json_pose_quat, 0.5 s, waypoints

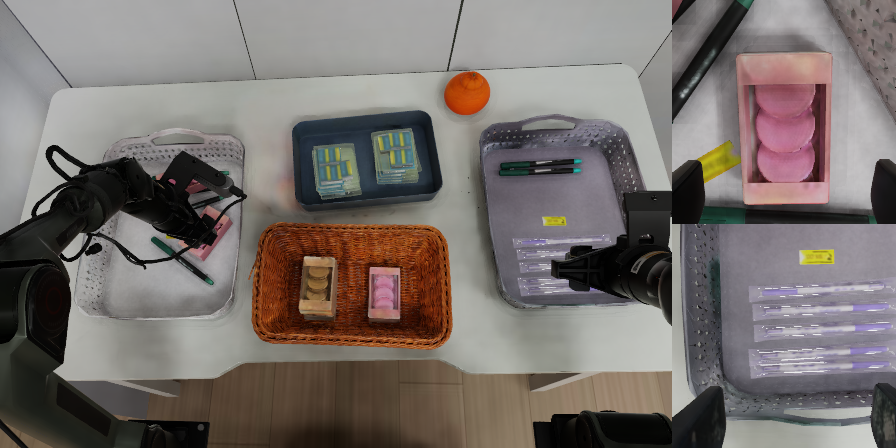R 218 -313 203, 46 -3 -89, -5 -100 0, 64. L 353 279 75, 16 -12 -98, -58 -82 1, 73. Camera -2 1 864, 40 4 -92, -3 -100 -6
{"right": {"position": [0.218, -0.313, 0.203], "rotation": [0.007, 0.971, -0.026, 0.239], "gripper": 0.064}, "left": {"position": [0.353, 0.279, 0.075], "rotation": [0.036, 0.948, -0.301, 0.094], "gripper": 0.073}}

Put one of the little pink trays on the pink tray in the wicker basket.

{"right": {"position": [0.217, -0.313, 0.203], "rotation": [0.008, 0.971, -0.027, 0.239], "gripper": 0.065}, "left": {"position": [0.361, 0.276, 0.021], "rotation": [0.024, 0.952, -0.293, 0.082], "gripper": 0.069}}
